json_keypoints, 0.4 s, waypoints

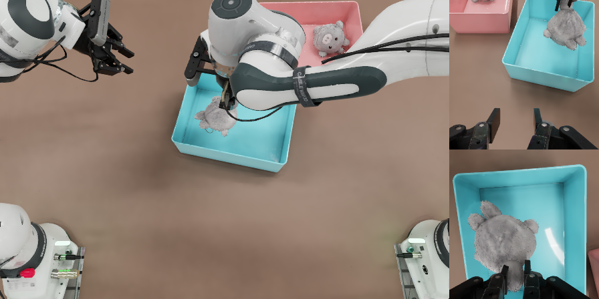R 356 12 190, -1 -2 -100, 96 -28 -1, 18. L 450 282 223, 1 -57 -82, -100 -1 0, 43. Camera -91 27 1040, 34 1 -94, -1 -100 -1
{"right": {"points": [356.7, 13.5, 309.8, 337.2, 17.0, 189.9, 373.8, 6.3, 189.7]}, "left": {"points": [449.5, 350.2, 321.4, 418.7, 281.8, 222.7, 481.7, 282.4, 222.6]}}

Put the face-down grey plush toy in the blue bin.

{"right": {"points": [369.3, 25.8, 227.4, 351.7, 29.7, 107.4, 386.7, 20.7, 107.4]}, "left": {"points": [449.5, 350.2, 321.3, 418.6, 281.7, 222.6, 481.6, 282.3, 222.6]}}
